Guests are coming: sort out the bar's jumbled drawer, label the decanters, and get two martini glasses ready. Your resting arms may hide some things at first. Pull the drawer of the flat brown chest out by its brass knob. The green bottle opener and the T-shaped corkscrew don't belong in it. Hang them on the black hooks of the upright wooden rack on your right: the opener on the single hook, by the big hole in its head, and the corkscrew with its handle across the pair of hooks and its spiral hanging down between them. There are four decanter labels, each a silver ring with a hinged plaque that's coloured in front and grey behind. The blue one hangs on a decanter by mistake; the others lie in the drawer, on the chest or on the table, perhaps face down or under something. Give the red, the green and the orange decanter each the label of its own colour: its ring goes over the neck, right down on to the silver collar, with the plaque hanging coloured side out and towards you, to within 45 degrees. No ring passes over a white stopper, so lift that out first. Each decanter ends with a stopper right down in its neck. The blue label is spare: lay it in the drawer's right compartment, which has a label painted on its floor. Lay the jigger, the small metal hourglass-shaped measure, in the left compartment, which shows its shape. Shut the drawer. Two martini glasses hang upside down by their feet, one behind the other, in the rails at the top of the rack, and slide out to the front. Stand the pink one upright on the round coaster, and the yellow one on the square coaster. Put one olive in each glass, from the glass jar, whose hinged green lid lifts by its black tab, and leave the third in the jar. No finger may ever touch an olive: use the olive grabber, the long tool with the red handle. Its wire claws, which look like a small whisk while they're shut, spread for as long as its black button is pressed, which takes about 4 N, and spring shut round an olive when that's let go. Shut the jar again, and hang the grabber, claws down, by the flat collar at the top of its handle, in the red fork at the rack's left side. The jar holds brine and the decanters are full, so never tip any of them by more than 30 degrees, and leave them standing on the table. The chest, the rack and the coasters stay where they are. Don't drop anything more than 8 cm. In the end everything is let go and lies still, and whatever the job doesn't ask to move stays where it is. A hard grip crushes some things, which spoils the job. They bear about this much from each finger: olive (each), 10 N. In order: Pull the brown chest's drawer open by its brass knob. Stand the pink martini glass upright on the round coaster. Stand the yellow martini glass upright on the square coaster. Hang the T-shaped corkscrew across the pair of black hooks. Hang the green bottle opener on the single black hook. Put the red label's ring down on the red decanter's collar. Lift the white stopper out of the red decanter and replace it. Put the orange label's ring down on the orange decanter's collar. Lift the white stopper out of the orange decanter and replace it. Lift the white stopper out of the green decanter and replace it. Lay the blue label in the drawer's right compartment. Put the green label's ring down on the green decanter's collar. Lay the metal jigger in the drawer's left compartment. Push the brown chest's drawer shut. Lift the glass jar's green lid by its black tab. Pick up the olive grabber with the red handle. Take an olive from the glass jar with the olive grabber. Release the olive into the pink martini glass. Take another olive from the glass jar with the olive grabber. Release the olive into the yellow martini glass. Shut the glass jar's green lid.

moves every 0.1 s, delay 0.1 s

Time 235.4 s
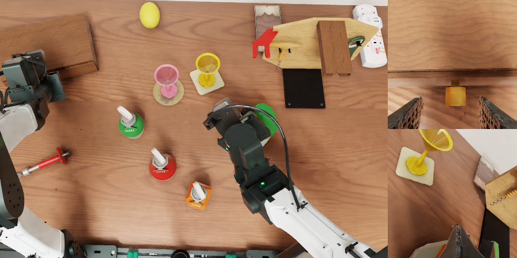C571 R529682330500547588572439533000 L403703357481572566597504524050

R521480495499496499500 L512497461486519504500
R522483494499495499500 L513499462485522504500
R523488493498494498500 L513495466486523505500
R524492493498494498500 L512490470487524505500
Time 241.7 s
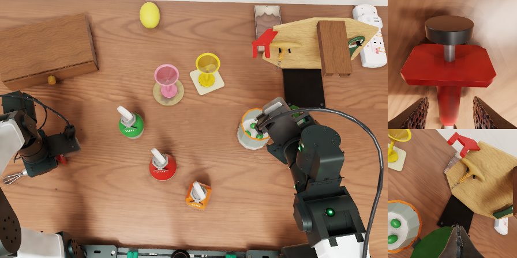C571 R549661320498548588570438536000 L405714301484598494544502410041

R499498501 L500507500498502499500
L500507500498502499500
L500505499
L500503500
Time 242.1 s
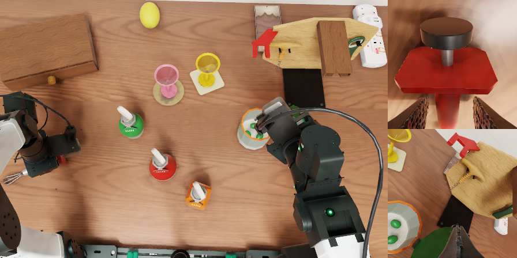C571 R549661320498548588570438535000 L405715301484598493543500410041

hold
hold
hold
hold
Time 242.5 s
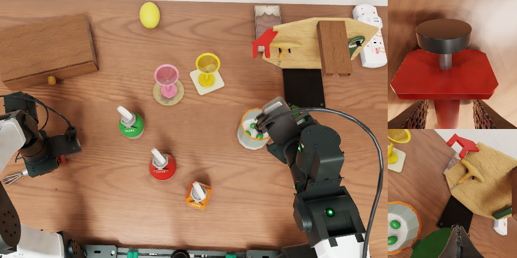C571 R549661320498548588570438535000 L405716301484598492542500409041

hold
L500500500500500500460
L500500500500500500460
L500500500500500500485
L500500500500500500486
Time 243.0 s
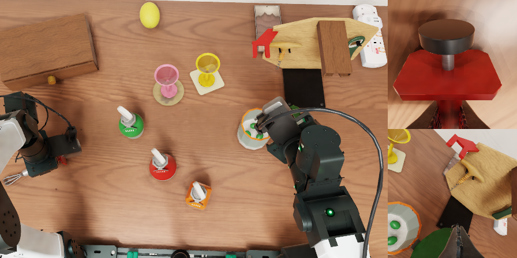C571 R549661320498547588570438535000 L405716301484598492542500409016

L500500500500500500486
hold
L500488499
L500476499
L502462502501500499490
L501449513506500500490
L499454519509500501490
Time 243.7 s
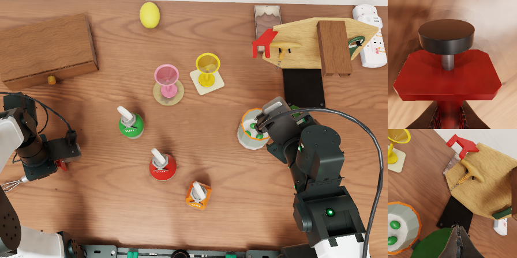C571 R549661320498547588570438535000 L406711297487598485542492410016

L512462520510501497490
L526467518509502493490
L534467519509502490490
L538467522511500488490
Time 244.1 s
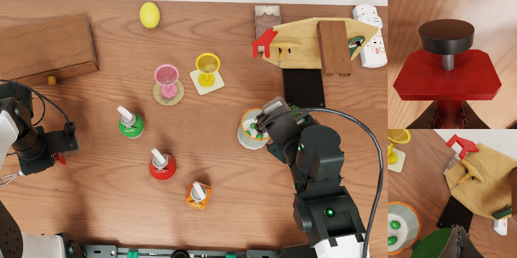C571 R549661320498547588570438535000 L410702299490599487539492408016

L540468522511499487490
L544469520511499486490
L533474517510499489490
R501497495499502503500 L535473517510499488490
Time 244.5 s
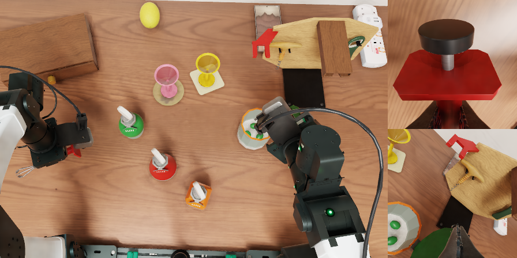C571 R549661320498547588570438535000 L422696302501600491535491407016

R501495490498504505500 L538472517509499487490
R501493486498506507500 L545469518509500485490
R502494489499505506500 L535472515509499488490
R503493489498507508500 L536471515509499487490
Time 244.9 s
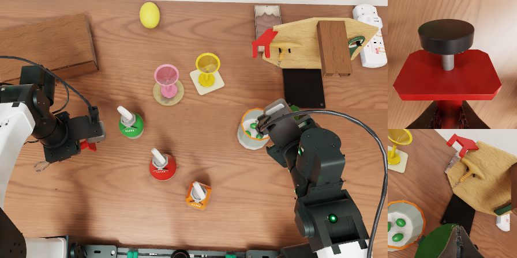C571 R548659318498548587574442534000 L433693305512599494532490406016

R503493486496508510500 L539470514509499486490
R502490485497510512500 L546467516509500484490
R502492489498509510500 L537471513508499486490
R502493490498509511500 L538470513508499486490
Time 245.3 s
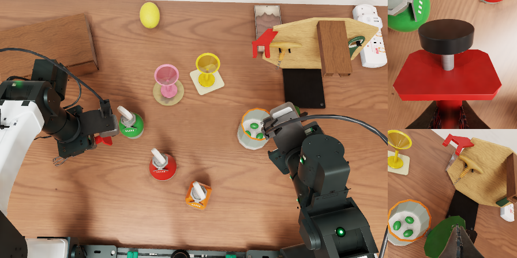C571 R548655313500550587581449530000 L444688307523597497528490405016

R503494490497510511500 L541470513508499485490
R502492489496511513500 L547467515508500483490
R502493492498509510500 L538470514507499485490
R503493493498509510500 L539469514507500485490
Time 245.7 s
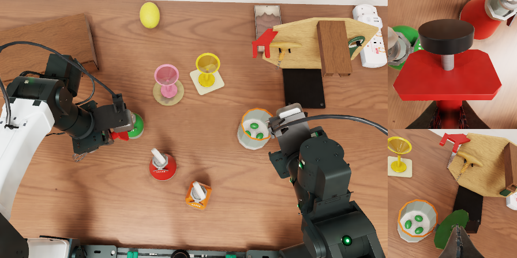C571 R548653310501552585588459524000 L454685309534594498525489404016

R502495493496510511500 L542470514507500484490
R501493493496511512500 L548469515507501482490
R501495496497509510500 L538473511505500485490
R502497497496509510500 L539473510504500484490
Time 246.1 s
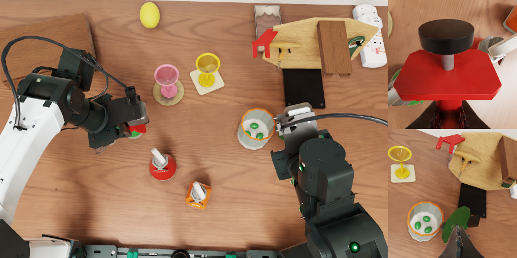C571 R548649308502554584594470517000 L466680312545589502522492403016

R501497496495509510500 L542473511504501484490
R500494497495510512500 L549471512504502482490
R500496498496508509500 L538474509502501485490
R500496499497509510500 L538474508501501484490
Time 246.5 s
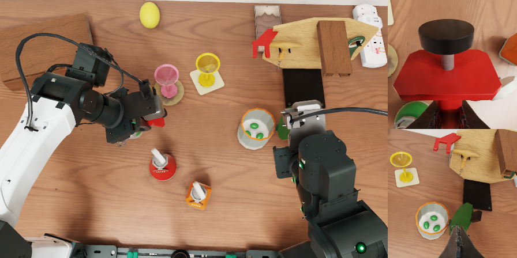C571 R548646307503557582598480510000 L477676315556583505518493402016

R500496499496509510500 L542473509502501483490
R500494500496510512500 L549470510503502482490
R500496500496509509500 L538474505501502485490
R499497501496509510500 L537473506500502485490
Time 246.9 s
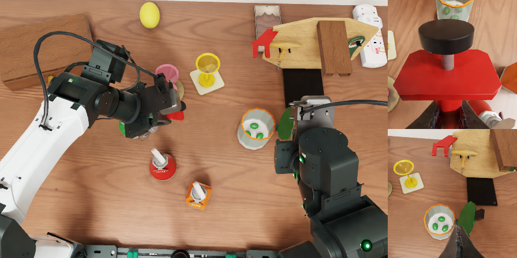C571 R547643307503559581600491503000 L489673317566575506515495401016

R499496503496509510500 L541472508501502484490
R499494504495510512500 L548471508502503482490
R499497503496508509500 L537474503500502485490
R499497504496508510500 L536475503498502486490
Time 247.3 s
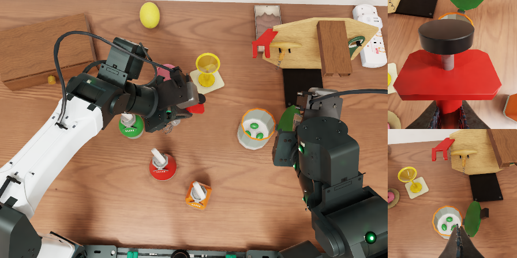C571 R547639308503561579600502494000 L501669320575565507511497401016

R499497505495509511500 L539474505499503485490
R498495508495510512500 L546473506500504483490
R498498506495507510500 L535475502499503486490
R498499507495507511500 L535475502498503486490
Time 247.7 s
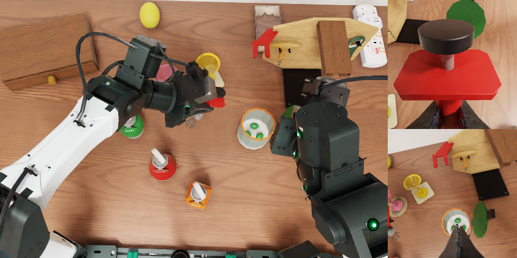C571 R546636311504563577598512486000 L512667322583555506508498400016

R497497508495508512500 L539473504500504485490
R496495511495509513500 L545474505500505484490
R498498507495507510500 L534478501498504488490
R498500509495507511500 L533477502498504487490
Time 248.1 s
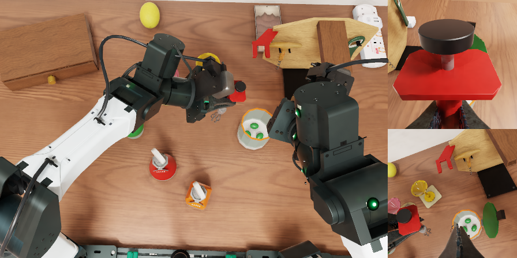C571 R544634314503566575595521478000 L524664324590543505505500400016

R497497511495508512500 L538473505500504485490
R496494515495509513500 L543473505500505485490
R497499511495507510500 L533480501498504489490
R498501510495506509500 L527481501498504490490
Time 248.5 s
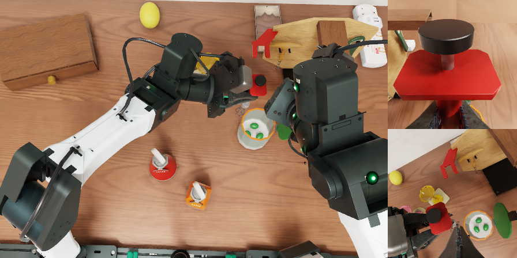C571 R543631319501568573590531470000 L536661327595531503502502400016

R498501509495505508500 L525478503499503490490
R499502507496504506500 L521479501499503492490
R500512503496502504500 L513489498499503495490
R502518499497501502500 L508494498499502496490
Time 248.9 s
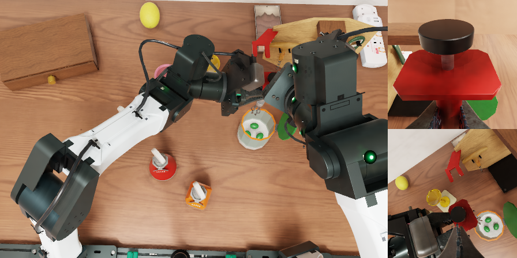C571 R541629322500569572586536465000 L542660327597525501501501400016

R503519499497501501500 L505495499500502497490
R503523497495501500500 L504500498
R503522497496500500500 L503503497
R504523496496500500500 L503504497
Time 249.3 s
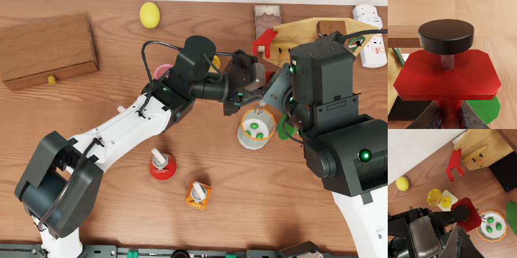C571 R541632323500569572585538464000 L543660328597523501501502400016

R504522495496500500500 L502507496
R504522496496500500500 L502509496
R503522496496500500500 L502509495
R503520496496500500500 L502507495
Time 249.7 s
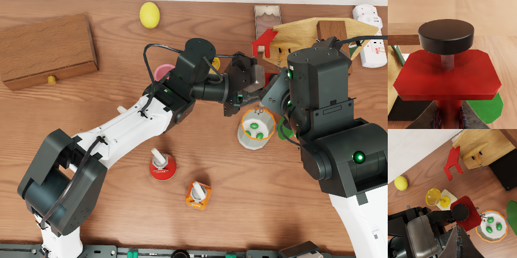C571 R541635323499569572585538464000 L543662328598522501501503400016

R503517496496500500500 L502503495
R503514496496500500500 L502500496
R503514496496500500500 L502499496
R503514496496500500500 L502499496
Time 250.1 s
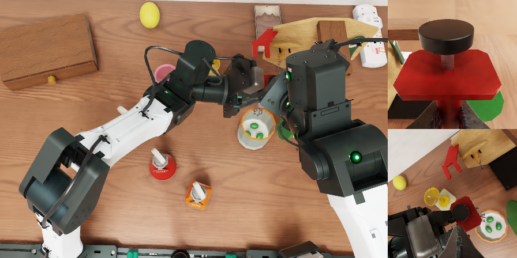C571 R541636323499569572585538464000 L543664328597522501501503400016

R503511497 L502499496
R502506498 L502499496
R501503498 L502499497
R500502499 L501499498
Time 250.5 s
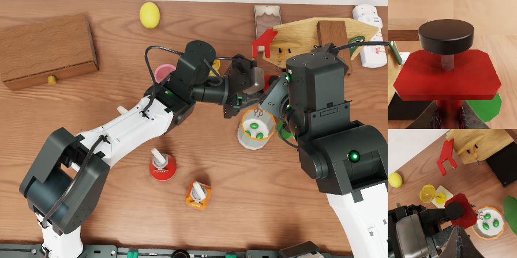C571 R542639322499571570585537463000 L543664327598522500499501400016

hold
hold
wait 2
R501509506 L501506501
R500517512500499499500 L502513501
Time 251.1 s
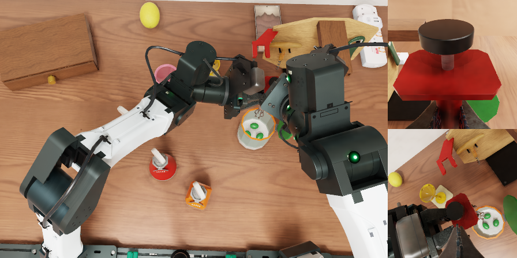C571 R542639322499571570585537463000 L544664327598522499499501400016

R500526517 L503522501
R499532518 L503530499499499502490
R499536513498499498500 L502530499
R499537507498499498500 L501527500
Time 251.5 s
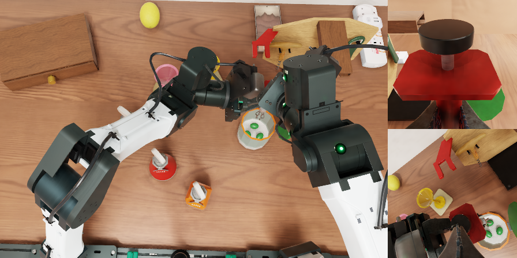C571 R542647327499570571585538463000 L545669327598521498498502400016

R499524503 L499517502
R499520501 L499513503
R499515503 L499510503
R500517501 L499511503
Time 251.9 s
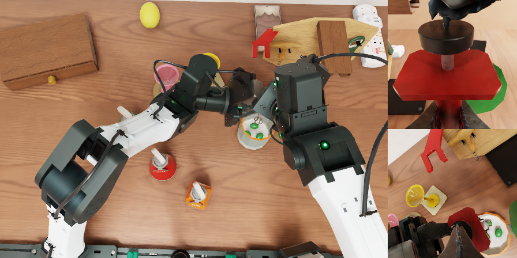C571 R542656328500572570585537463000 L545675326598521498498501400016

R500514500 L499510503
R500513500 L499504503
R500511500 L499500503
R500510500 L499499503
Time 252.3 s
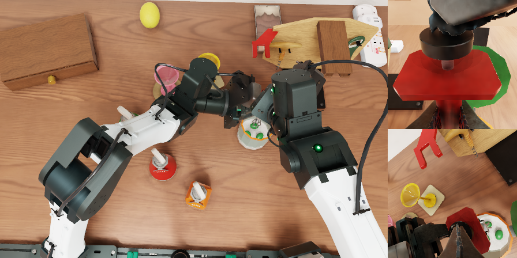C571 R542661329500571570585537463000 L545679326597523498498500400016

R500510500 L500498503
R500511500 L500497503
R500512499 L500495503
R500511499 L500493503
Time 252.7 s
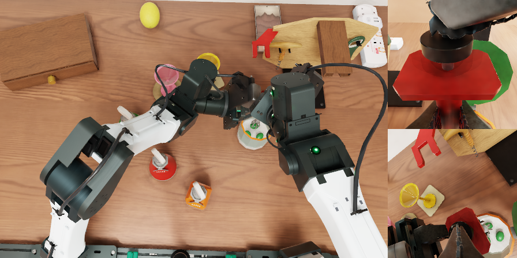C571 R542663329499570571585538463000 L545680327597523498499499400016

R500509499 L500492502
R500509499497499498500 L500492502
R500509498497499498500 L500493502
R500509498497499498500 L500493502
